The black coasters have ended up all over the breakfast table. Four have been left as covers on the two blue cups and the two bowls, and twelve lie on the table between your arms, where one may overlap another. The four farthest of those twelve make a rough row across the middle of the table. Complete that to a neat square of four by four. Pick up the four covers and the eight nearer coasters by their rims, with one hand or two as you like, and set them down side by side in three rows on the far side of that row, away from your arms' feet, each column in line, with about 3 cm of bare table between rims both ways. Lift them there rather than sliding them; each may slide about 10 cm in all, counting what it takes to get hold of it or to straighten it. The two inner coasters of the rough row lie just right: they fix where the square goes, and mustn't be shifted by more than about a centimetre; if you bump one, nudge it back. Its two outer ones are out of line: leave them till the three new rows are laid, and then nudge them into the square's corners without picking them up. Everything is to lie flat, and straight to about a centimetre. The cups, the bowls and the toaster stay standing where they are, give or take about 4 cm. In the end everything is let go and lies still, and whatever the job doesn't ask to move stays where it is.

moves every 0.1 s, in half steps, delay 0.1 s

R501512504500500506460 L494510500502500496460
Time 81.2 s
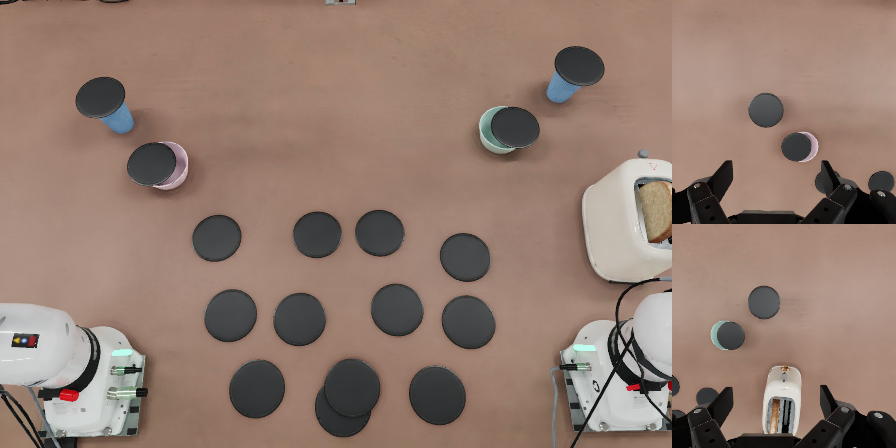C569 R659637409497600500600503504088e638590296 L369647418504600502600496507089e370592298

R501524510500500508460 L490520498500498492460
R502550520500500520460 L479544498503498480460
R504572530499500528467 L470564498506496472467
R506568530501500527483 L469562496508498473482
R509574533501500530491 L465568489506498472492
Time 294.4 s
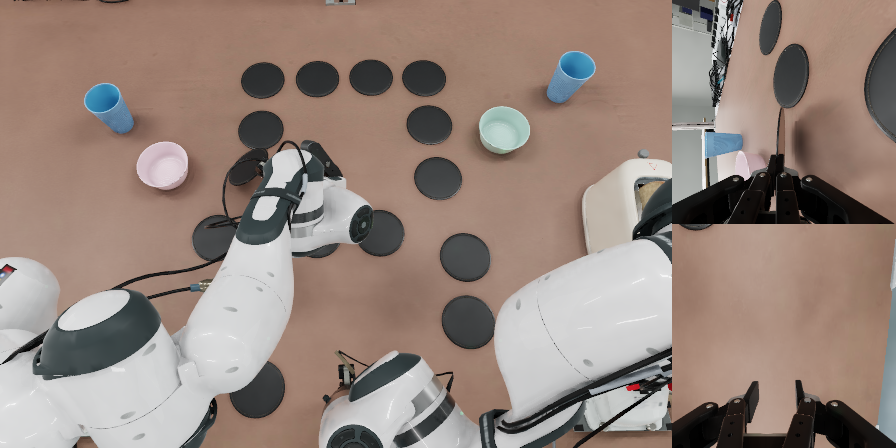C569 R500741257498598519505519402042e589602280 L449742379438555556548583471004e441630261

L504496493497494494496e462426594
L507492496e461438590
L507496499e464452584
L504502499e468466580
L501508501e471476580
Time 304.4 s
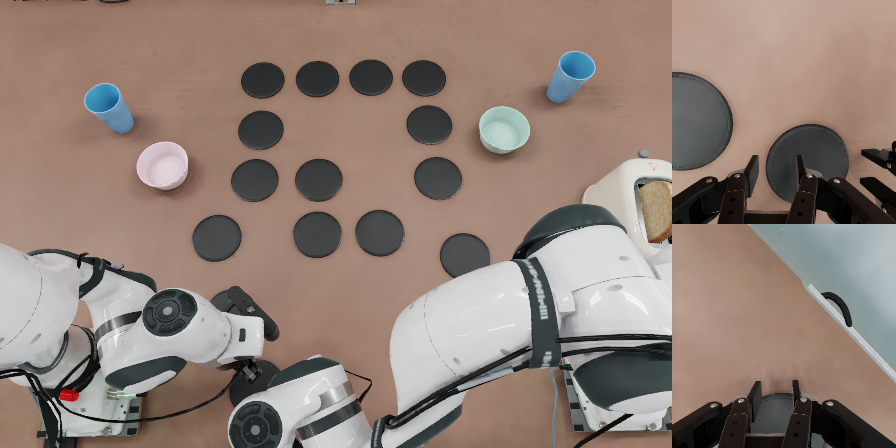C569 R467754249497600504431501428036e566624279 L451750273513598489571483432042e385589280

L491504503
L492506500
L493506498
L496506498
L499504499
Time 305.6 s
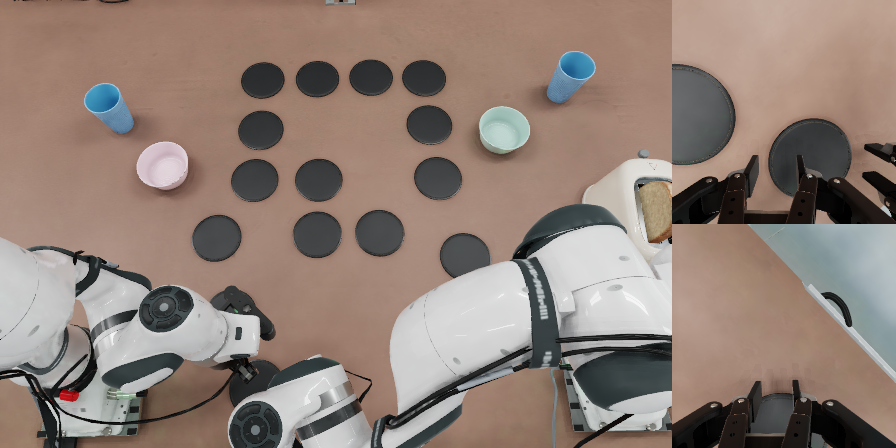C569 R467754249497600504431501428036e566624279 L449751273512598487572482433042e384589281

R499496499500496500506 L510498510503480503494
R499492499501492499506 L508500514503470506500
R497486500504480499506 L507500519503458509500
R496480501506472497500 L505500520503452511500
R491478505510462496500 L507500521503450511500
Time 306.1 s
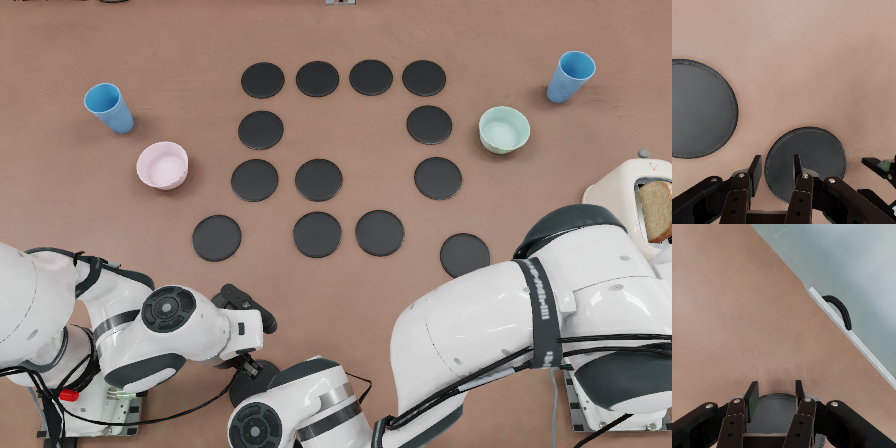C569 R468753249497600504436501423042e567624279 L450750274512599489583484447036e384589280

R484478510511454495500 L506500524503448511500
R476482512513450496500 L508500526503448511500
R469488513514448498500 L508500523503448511500
R464494515516446496500 L509500521503448511500
R463498513516446496500 L511500523503448511500
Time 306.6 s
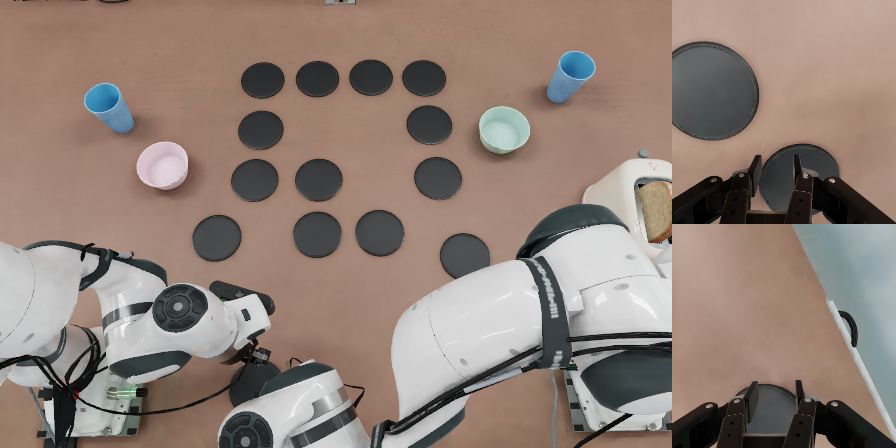C569 R467749249499600508461507408042e567624279 L451750277508599492597490476036e384589278

R459504512516446496500 L511506520503448511500
R454508510514446498500 L511514520503448511500
R456518509514446498500 L508524517504452510500
R457526507514450498500 L507530513504456510500
R463528508511462497500 L505528509504468507500
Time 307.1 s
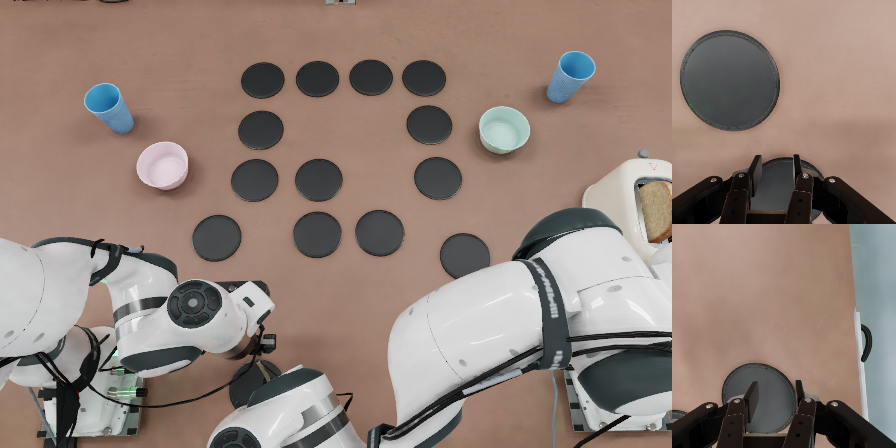C569 R464747250498599514494513401042e566625279 L451751280504600493600497507036e387589276

R467532506510470499500e471548511 L507522504504478504500
R470534506510474499500e473548512 L510516502504484502500
R472536505510474499500 L510512499503486500500
R473534506507480499500 L510508499503488500500
R473534506506482500500 L510506499501492499500
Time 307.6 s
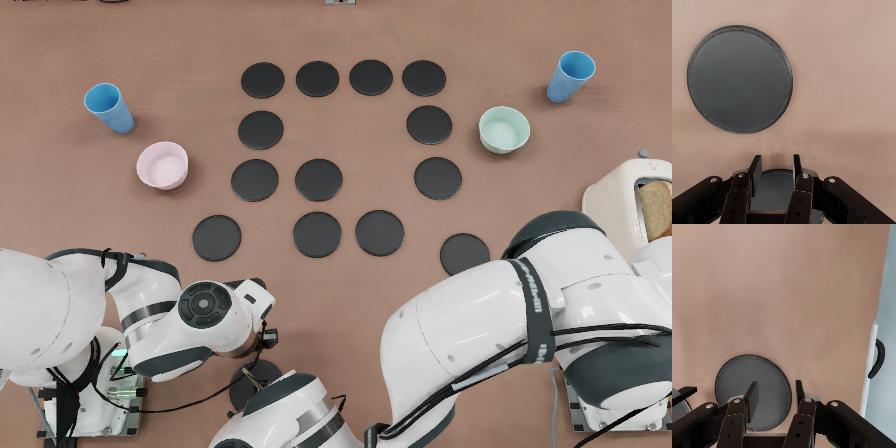C569 R462750250497599517511517402042e564628280 L451754280501600494599500516036e392590273

R474532508506484500500 L510504499503494497500e512504483
R476528506506488500500e478540515 L510502499
R476524506506492503500e481536515 L508502500
R477520505504496502500 L510502504
R477518508 L508502509
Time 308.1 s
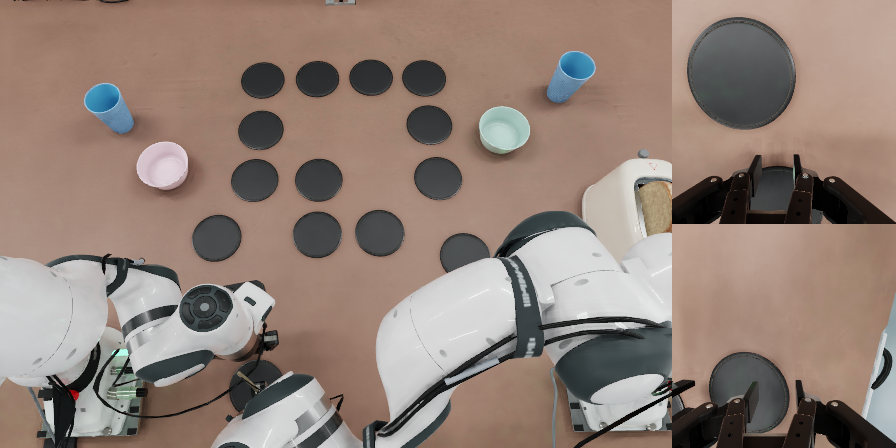C569 R462752250497598517518518403042e563631281 L451755279501600494598500519036e393591272

R477518508 L505502509
R477518505 L503500506
R480518502
R484514501
R490508501
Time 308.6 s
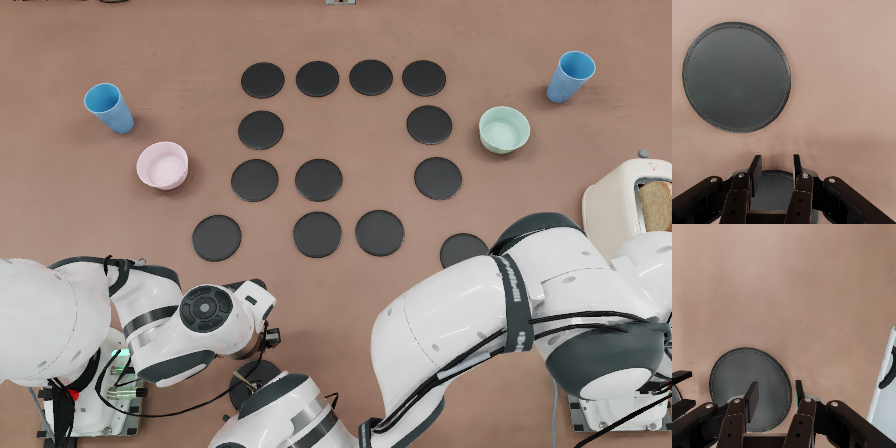C569 R460754250496598519519519404042e562633282 L452755280502600496598499519036e394591271

hold
R500494500
R504492499
R506494500
R507494502
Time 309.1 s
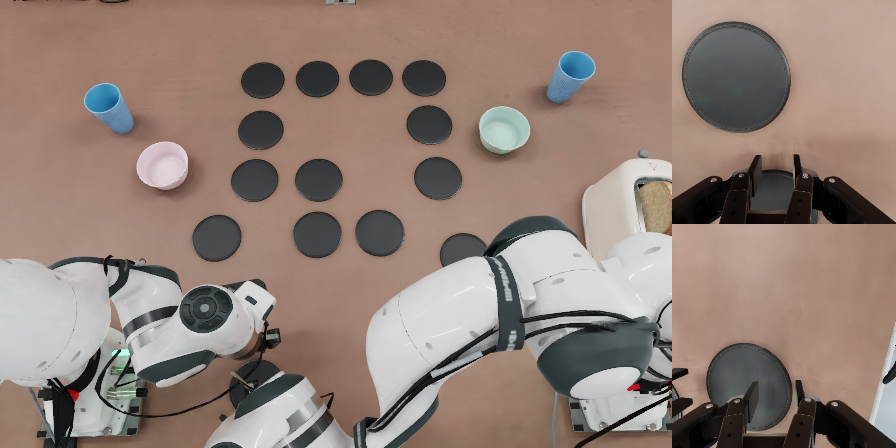C569 R459754250496598519517519403042e561635282 L452755280502600496598499519036e394591271

R506496503
R506496503
R506496503
R506496503
R506496503
R506502503 L496508496
R506506503 L493514493497500503500
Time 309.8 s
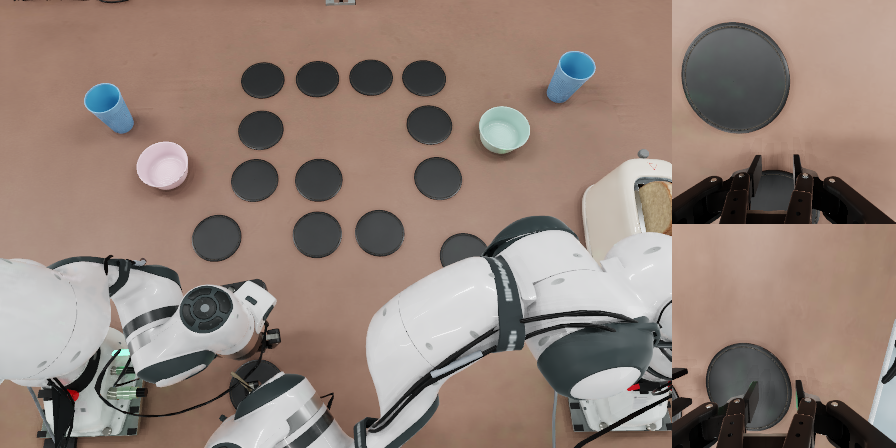C569 R459754250496598519517519403042e561635282 L452755280502600496598499519036e394591271

R503510503 L492520491
R503510503 L492524491
R500512503e497510514 L493524496
R500514503e494514517 L499520501
R500516500 L503518506e529512464
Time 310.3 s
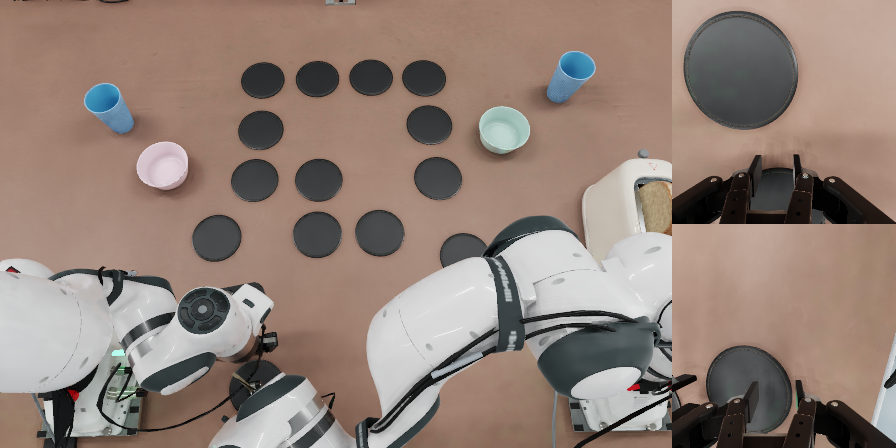C569 R459755251496598521518521404042e561635282 L450757278501600494598500519036e396592269

R499520496 L504514507e526512464
R496522496 L503514503
R496524493 L503514497
R496524493 L501514499
R495524491e490528521 L501514501
